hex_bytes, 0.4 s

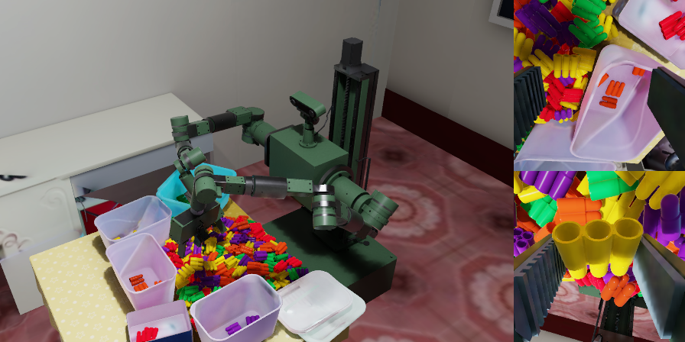R -132 1183 1384, 41 91 3, -57 23 79, 42. L -199 1053 1139, -21 98 6, -61 -9 -78, 62. Base. Camera 1306, 0 56 83, 100 0 0

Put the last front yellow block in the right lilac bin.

83584E76582784D8D2AAE800800800800800800471800800800
